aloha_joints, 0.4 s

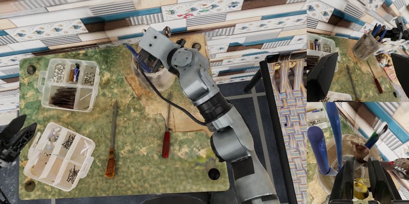R joints -95 -7 18 51 1 50 40, 451 40 179, 55 52 -66, 77 -63 14, 17. L joints -16 89 7 46 -80 42 -80, 279 347 232, 76 -63 -16, -43 -67 60, 72. Camera 148 -9 848, 24 9 -97, -7 -99 -11
[-0.279, 1.561, 0.123, 0.806, -1.396, 0.730, -1.393, 0.88, -1.651, -0.129, 0.318, 0.882, 0.009, 0.881, 0.704, 0.20]

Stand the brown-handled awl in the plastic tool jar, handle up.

[-0.279, 1.561, 0.123, 0.806, -1.396, 0.730, -1.393, 0.88, -1.645, -0.124, 0.323, 0.869, 0.003, 0.884, 0.693, 0.42]
